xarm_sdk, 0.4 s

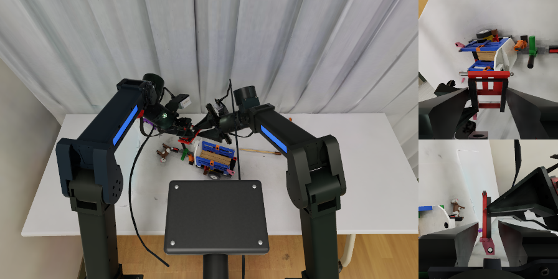R 442 55 212, -1 90 -43, 20 42 88, 29. L 433 92 205, 2 -56 -83, 49 73 -48, 50. Camera 21 13 852, 52 1 -85, 2 -100 0
right.set_servo_cartesian([442.1, 55.3, 212.1, 115.9, -10.7, 175.7])
right.set_gripper_position(297)
left.set_servo_cartesian([432.7, 92.2, 204.5, -149.8, 16.4, 155.6])
left.set_gripper_position(502)

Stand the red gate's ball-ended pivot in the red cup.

right.set_servo_cartesian([442.5, 55.1, 210.3, 116.1, -10.7, 175.4])
right.set_gripper_position(0)
left.set_servo_cartesian([433.2, 92.7, 204.7, -149.8, 16.4, 155.6])
left.set_gripper_position(88)
